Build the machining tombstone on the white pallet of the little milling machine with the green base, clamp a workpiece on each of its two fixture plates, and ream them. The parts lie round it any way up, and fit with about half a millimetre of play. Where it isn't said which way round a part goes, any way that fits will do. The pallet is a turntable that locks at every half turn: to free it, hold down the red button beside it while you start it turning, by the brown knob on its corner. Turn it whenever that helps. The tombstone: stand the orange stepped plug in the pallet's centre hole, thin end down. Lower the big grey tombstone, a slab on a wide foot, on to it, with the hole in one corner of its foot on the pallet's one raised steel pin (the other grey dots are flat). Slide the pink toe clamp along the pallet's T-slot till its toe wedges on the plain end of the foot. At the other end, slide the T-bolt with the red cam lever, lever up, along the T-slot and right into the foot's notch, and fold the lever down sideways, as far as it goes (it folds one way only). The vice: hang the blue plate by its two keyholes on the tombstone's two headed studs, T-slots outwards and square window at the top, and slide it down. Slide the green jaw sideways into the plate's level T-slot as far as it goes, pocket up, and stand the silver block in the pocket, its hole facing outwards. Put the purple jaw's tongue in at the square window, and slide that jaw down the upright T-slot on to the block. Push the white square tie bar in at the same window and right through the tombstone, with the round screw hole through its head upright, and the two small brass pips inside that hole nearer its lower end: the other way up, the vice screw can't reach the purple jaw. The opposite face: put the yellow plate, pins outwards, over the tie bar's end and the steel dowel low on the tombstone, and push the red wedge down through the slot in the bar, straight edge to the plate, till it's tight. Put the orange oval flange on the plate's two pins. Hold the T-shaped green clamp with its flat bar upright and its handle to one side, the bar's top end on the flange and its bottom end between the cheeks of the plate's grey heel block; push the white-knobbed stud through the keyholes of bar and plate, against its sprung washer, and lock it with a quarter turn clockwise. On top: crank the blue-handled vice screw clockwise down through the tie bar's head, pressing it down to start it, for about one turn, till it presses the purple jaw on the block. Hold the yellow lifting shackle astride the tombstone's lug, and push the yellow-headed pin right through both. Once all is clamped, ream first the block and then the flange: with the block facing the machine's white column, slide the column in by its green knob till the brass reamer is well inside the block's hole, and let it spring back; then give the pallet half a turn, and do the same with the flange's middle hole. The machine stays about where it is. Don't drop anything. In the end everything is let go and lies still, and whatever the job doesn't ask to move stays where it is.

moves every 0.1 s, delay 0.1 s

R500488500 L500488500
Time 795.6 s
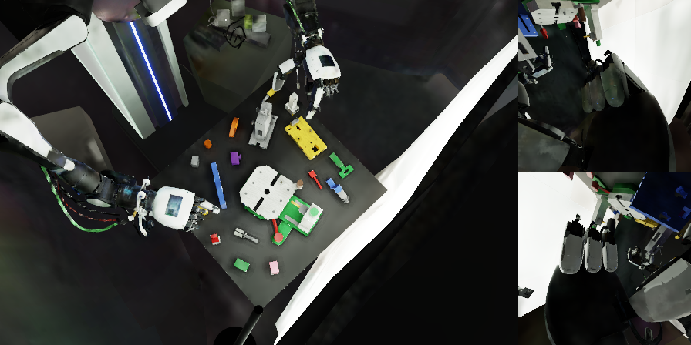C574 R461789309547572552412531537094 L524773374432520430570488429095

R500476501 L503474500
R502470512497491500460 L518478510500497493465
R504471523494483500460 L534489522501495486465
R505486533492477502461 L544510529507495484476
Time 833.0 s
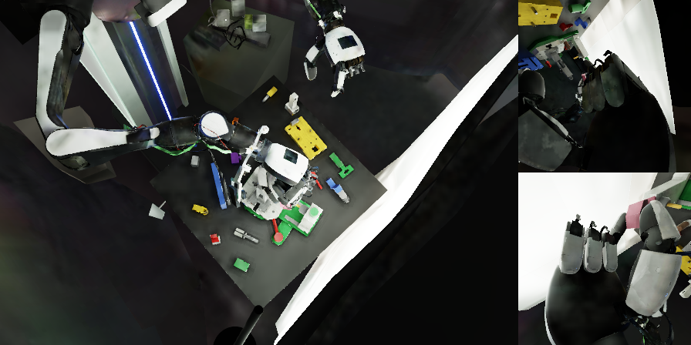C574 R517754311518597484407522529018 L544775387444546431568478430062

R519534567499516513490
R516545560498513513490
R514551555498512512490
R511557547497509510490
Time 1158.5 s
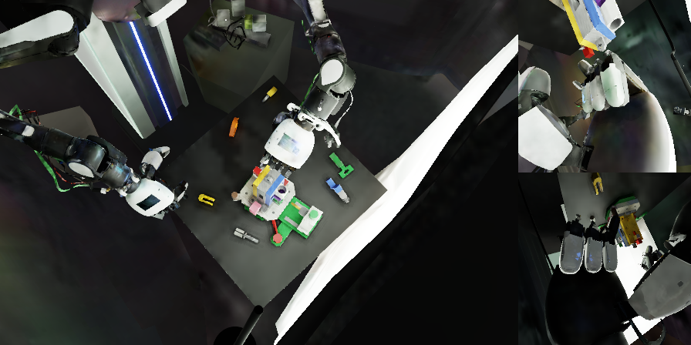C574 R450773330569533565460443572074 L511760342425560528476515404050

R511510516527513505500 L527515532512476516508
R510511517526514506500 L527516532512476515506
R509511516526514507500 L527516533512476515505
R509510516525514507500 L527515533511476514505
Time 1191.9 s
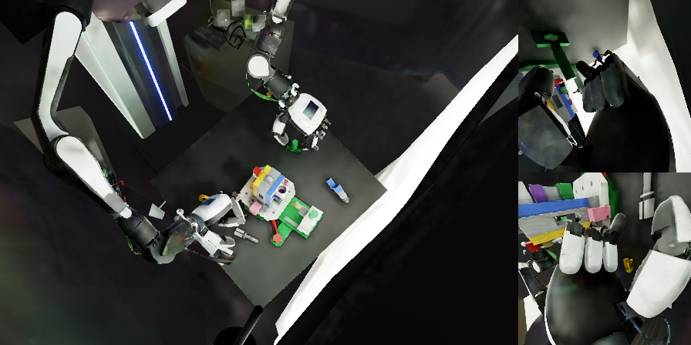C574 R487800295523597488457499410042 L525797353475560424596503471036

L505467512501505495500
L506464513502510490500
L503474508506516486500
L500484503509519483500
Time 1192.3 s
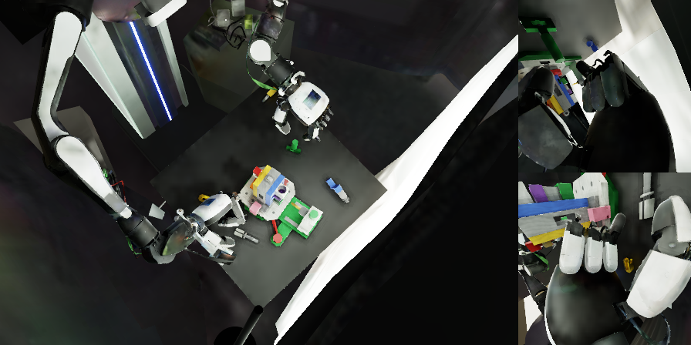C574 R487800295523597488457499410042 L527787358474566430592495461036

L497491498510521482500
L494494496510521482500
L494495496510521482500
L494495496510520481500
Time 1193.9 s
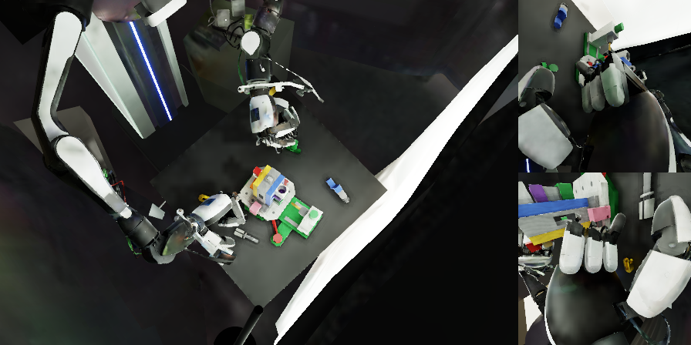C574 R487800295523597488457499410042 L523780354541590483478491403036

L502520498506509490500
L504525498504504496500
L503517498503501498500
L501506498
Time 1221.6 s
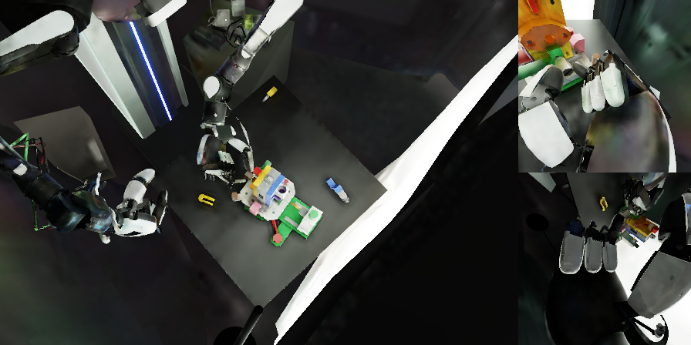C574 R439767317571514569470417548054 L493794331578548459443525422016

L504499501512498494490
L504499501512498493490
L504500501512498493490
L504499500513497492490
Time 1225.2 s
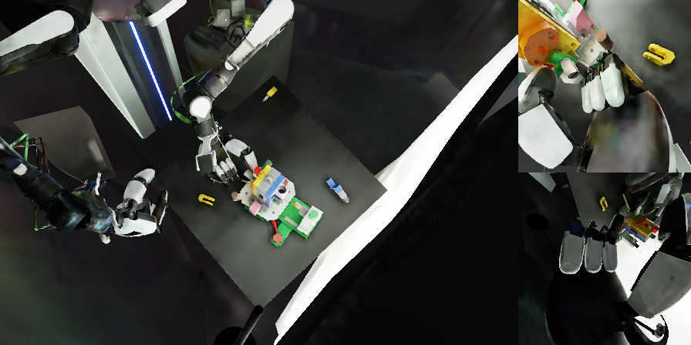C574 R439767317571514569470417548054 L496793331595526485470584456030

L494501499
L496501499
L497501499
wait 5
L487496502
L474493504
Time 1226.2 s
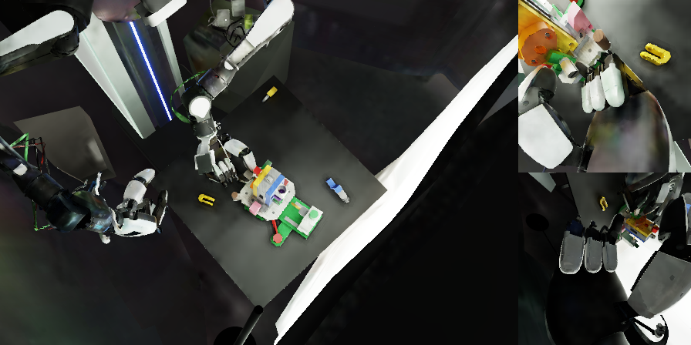C574 R439767317571514569470417548054 L494793331595527485469584456030

L475474509499501505509
L483457514498501510509
L505448516496493516507
L523450518497484520506
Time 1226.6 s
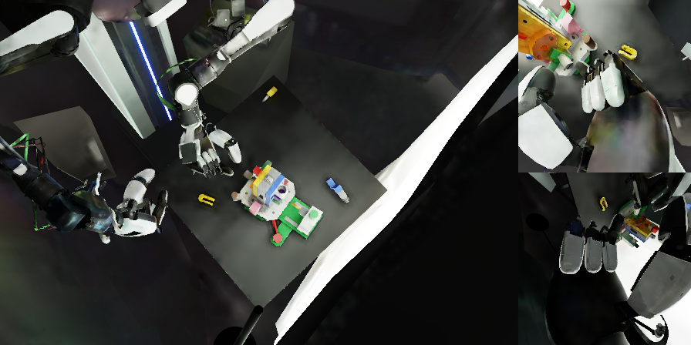C574 R439767317571514569470417548054 L485782334591537484460580455034

L528461515497480522505
L526470511497478523500
L522480507498478522500
L520484505499478522500
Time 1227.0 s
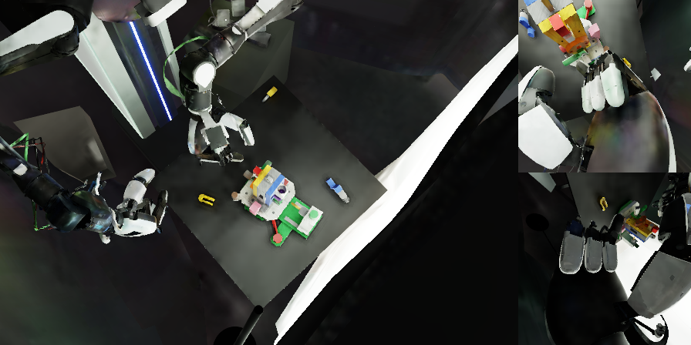C574 R439767317571514569470417548054 L493768339577563505452564441035

L520486504499477522500
L519487503498477522500
L518489502499477522500
L518491502499477522500
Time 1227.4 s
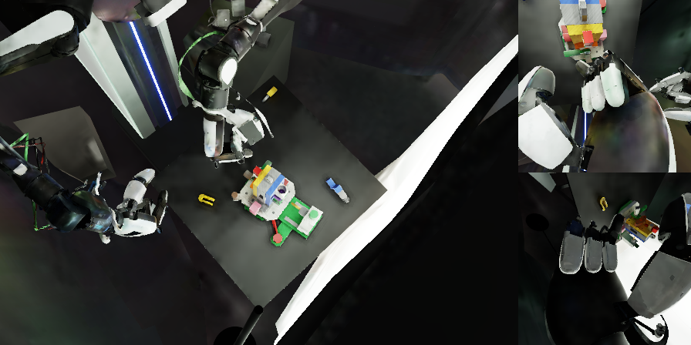C574 R439767317571514569470417548054 L498763341549583525454549426035

L517493501499476522500
L517495502500476522500
L517495501500477522500
L516494500499477522500
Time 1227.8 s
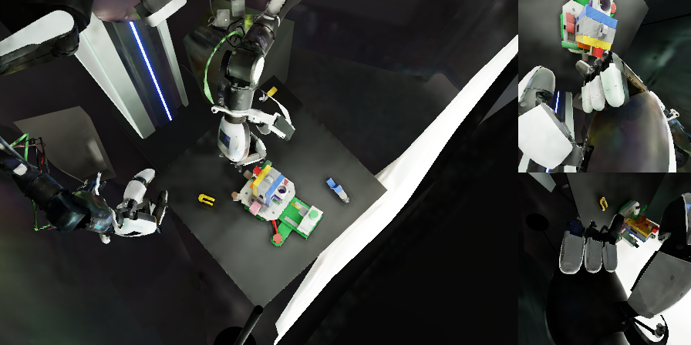C574 R439767317571514569470417548054 L503760342511593535467537413035

L516496501500477522500
L515499502501478522500
L515499501501477522500
L516498500501477522500
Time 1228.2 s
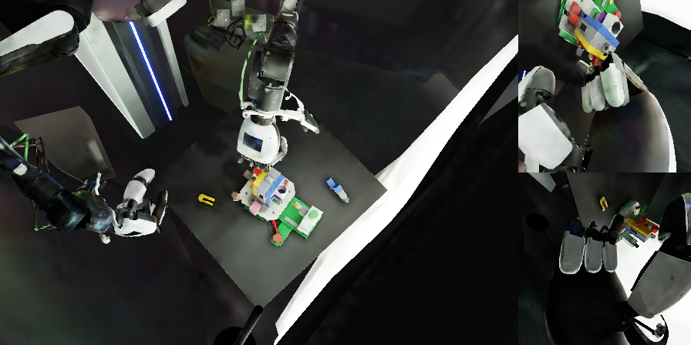C574 R439767317571514569470417548054 L507759342472590533485530406035

L515499500501478522500
L514501501502477522500
L515501501502477522500
L515502501502478522500
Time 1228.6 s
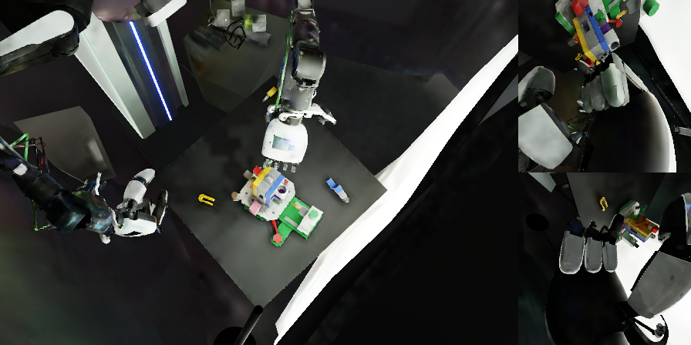C574 R439767317571514569470417548054 L510758341436574521504530405035

L515502501503478523500
L516503501503478523500
L515504501504479523500
L514504501505479522500
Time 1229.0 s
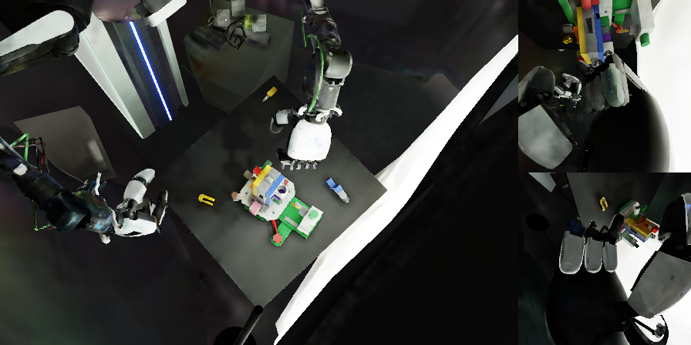C574 R439767317571514569470417548054 L513758341413549501521539410035

L515504500505479523500
L517503500504479522500
L516505500506479523500
L514506501507480523500
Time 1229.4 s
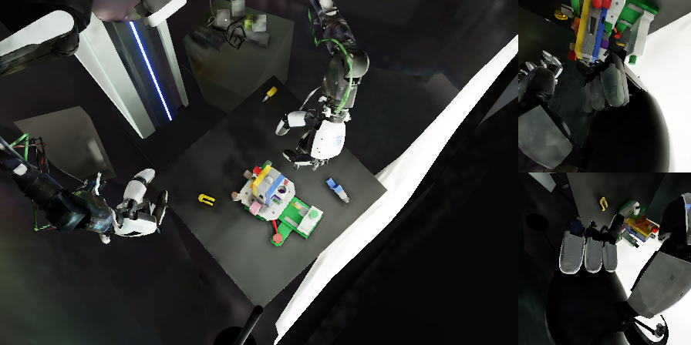C574 R439767317571514569470417548054 L518758340405515473530555423035

L509506502504488513500
L505504503501496503500
L503501501
hold
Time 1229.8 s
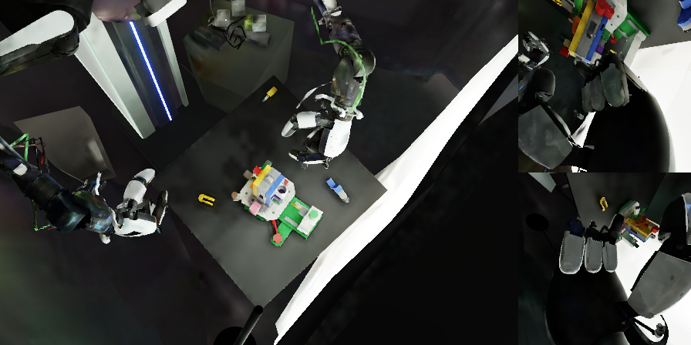C574 R439767317571514569470417548054 L520760340407505463532562428035

hold
hold
L505501500503492510500
L510502498506484519500
L513507500508482522500
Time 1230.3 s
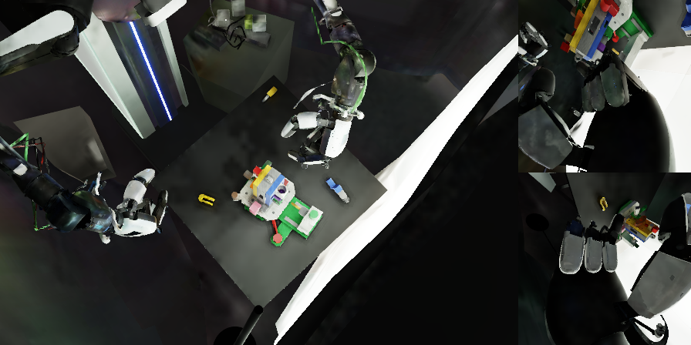C574 R439767317571514569470417548054 L520759339410497457530566432035

L514508501508482522500
L514508500508482523500
L513508500508482523500
L513508500508482523500
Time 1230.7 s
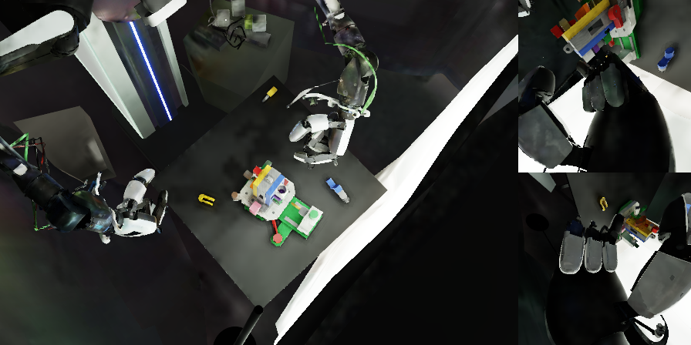C574 R439767317571514569470417548054 L524761338429476434521582447035

L512508500508483523500
L512509499509483523500
L511510499509484524500
L510510499509485524500
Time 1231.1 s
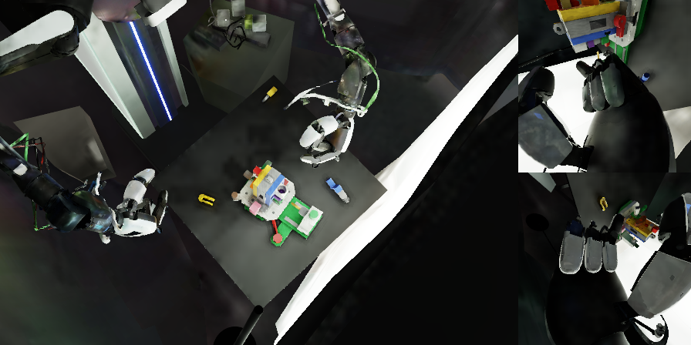C574 R439767317571514569470417548054 L530764336459466416503592461035

L509510499509484524500
L509510499509485524500
L508510499509485524500
L509510498509485524500
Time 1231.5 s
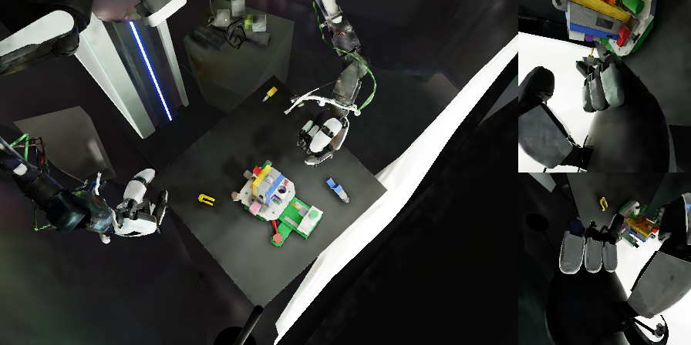C574 R439767317571514569470417548054 L535767335497470405474592472035

L507510498508486524500
L508511498508485525500
L507512498508486525500
L506512497508486525500
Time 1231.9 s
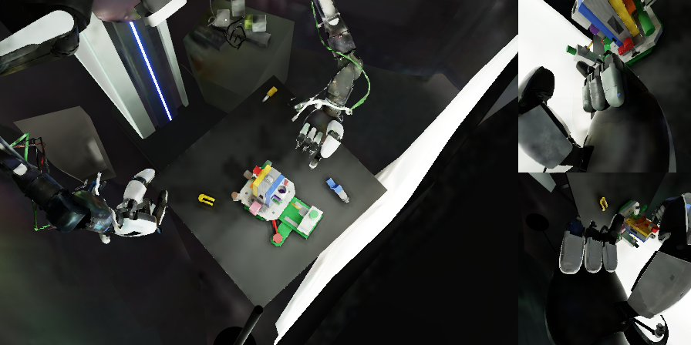C574 R439767317571514569470417548054 L539771334523484404452584474035

L507512496508486525500
L506512496508486525500
L505513497508486525500
L504513496507487525500
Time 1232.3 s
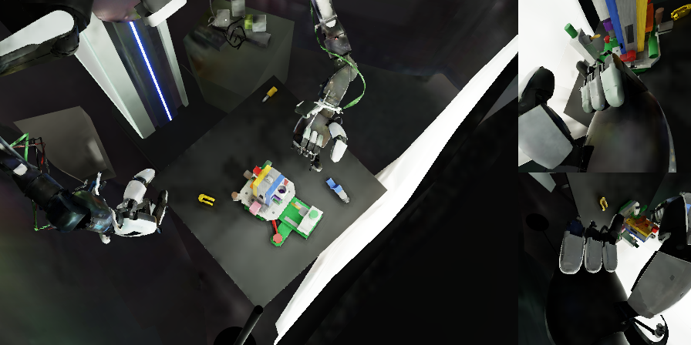C574 R439767317571514569470417548054 L544775333547508412431566469035

L505513495507487525500
L506514494507486525500
L506514494507486525500
L506515494506486525500
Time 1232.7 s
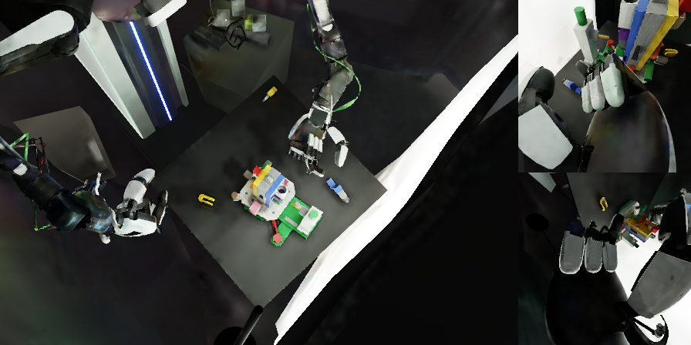C574 R439767317571514569470417548054 L547782331556540427418538458035

L506514493506486525500
L507516493506486525500
L507516492506486525500
L507517492505487522500
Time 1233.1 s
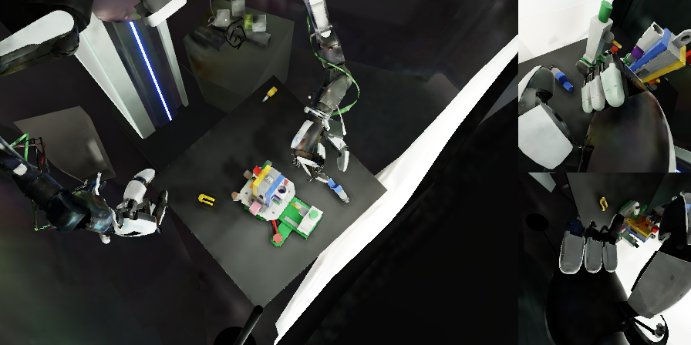C574 R439767317571514569470417548054 L550789329550567445419513442035

L506515492504488519500
L505519492503491513500
L505522492502495507500
L502517495502498503500
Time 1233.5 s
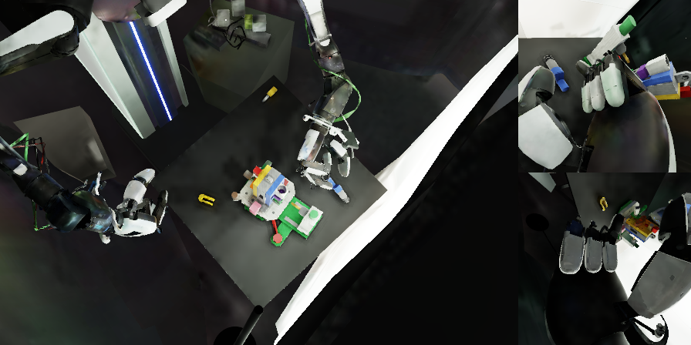C574 R439767317571514569470417548054 L553795326543578454427500432035

L499509498
L498502499
hold
hold
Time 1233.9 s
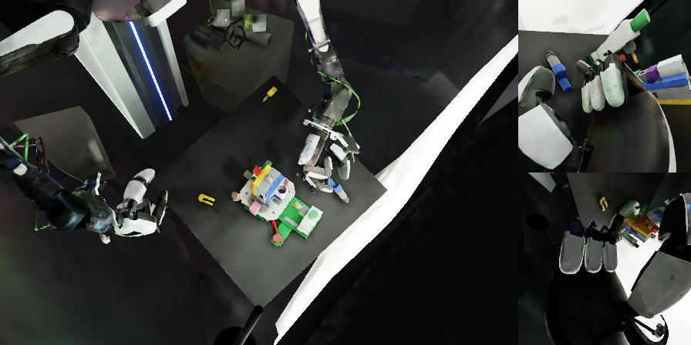C574 R439767317571514569470417548054 L553797326542579455427501432035

hold
L502506498500501500500
L504511498500502500500
L504513498
L501510499
L500507498500501500500
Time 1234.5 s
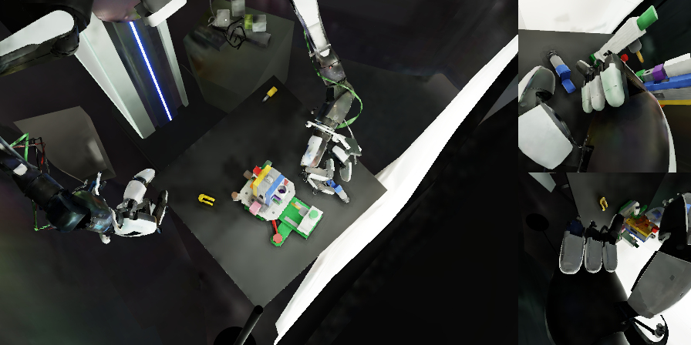C574 R439767317571514569470417548054 L555800325541579455426500433035

L501507498
L503509499500502500500
L502509499
L502509499
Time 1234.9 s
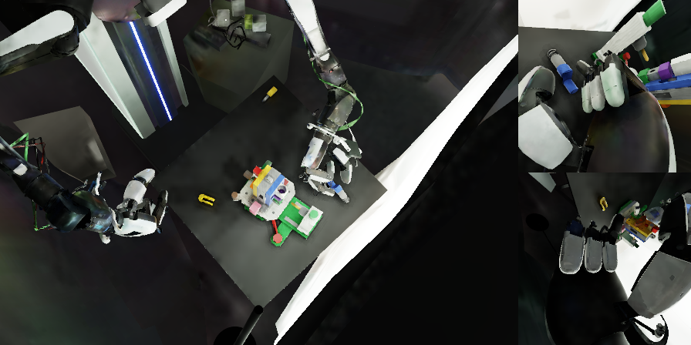C574 R439767317571514569470417548054 L555803324540579454424500435035

L501507499
L500504499500501499488
L499502500500501499488
L500501500500500500493
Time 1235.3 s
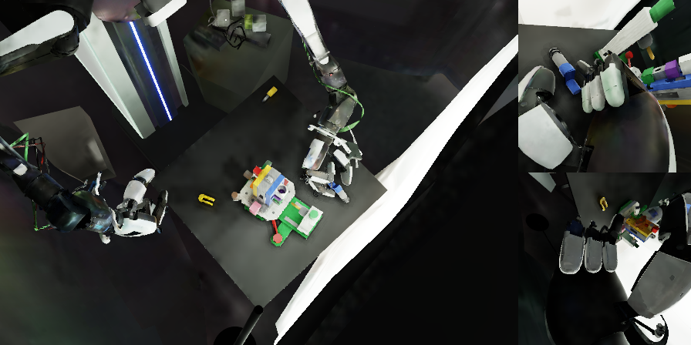C574 R439767317571514569470417548054 L556805324540579453424500435033

hold
hold
hold
hold
L500500500500500500474
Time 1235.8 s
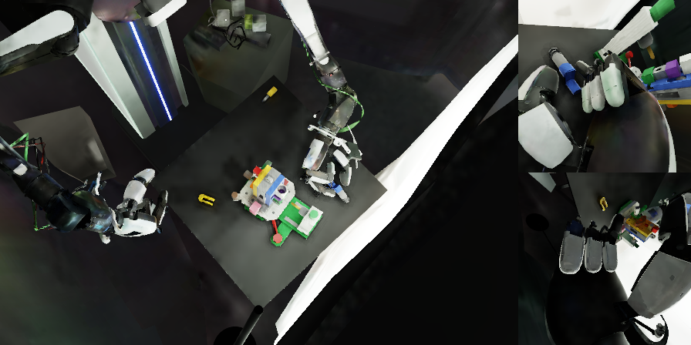C574 R439767317571514569470417548054 L556805324540579453424500435028

L500500500500500500474
L500500500500500500488
L500500500500500500488
L500500500500500500488
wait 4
L500495500
L500489500
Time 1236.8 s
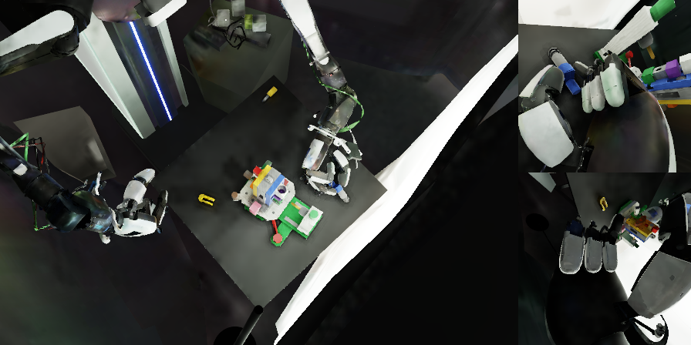C574 R439767317571514569470417548054 L556805324540579453424501435016

L499484501
L500478500
L503484501
L504492501
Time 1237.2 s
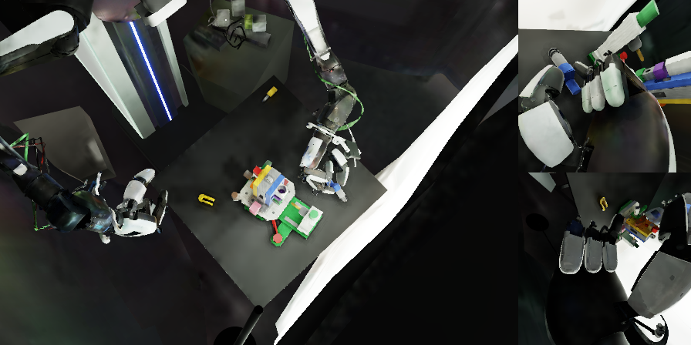C574 R439767317571514569470417548054 L554800324539579453423500436016

L503498501
hold
hold
L495494500499504495490
L491488498497508491490
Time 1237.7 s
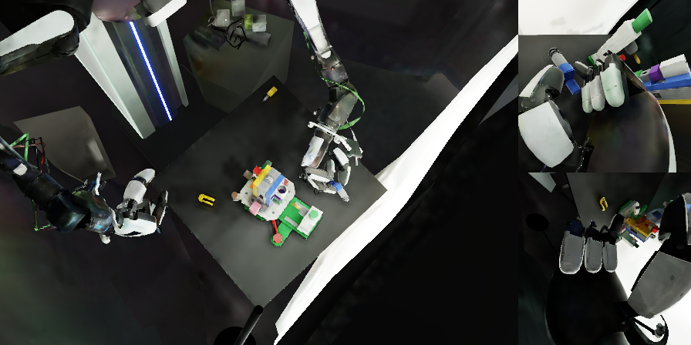C574 R439767317571514569470417548054 L554798324540578452423501436016

L488485498496511486490
L488484497496513482490
L489485498496514478490
L490485498495515475490
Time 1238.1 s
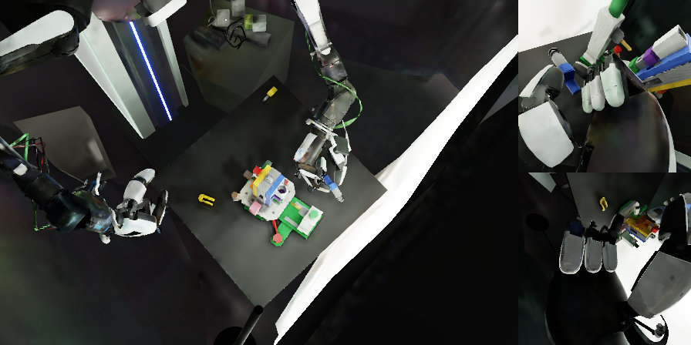C574 R439767317571514569470417548054 L550793323547565441415516449016

L491485498495515475490
L492486498495514475490
L492486498495514474490
L492486498494515474490
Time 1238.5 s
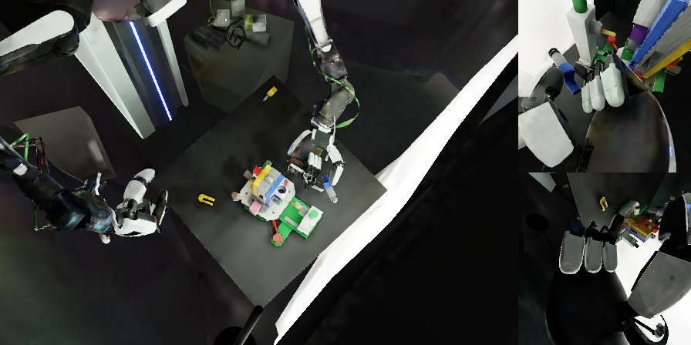C574 R439767317571514569470417548054 L545787322552538424418548468016

L492486498494515474490
L494487498494514475490
L494486498494514475490
L494487498494514474490
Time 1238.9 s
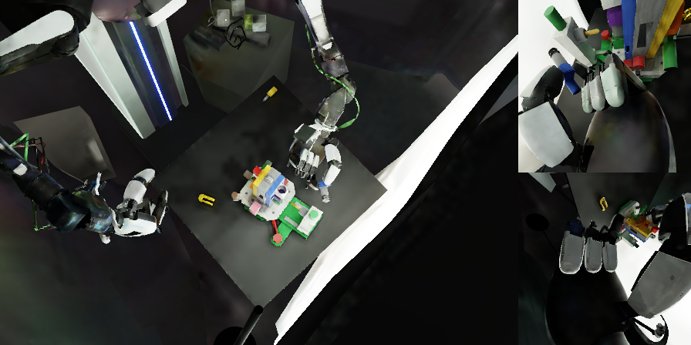C574 R439767317571514569470417548054 L541783321544515412432570478016

L494486497494515474490
L493486497494515475490
L493486497494515475490
L494487497493515475490
